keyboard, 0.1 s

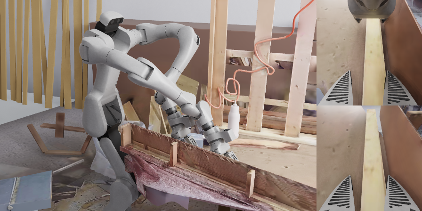R 347 854 1425, 47 79 -40, -64 0 -77, 98. L 169 849 1580, 41 85 -33, -63 0 -77, 96. Base. Camera 877, 0 34 94, 100 0 0

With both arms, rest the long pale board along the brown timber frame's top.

R> d1 f2 s1 L> f3 s1
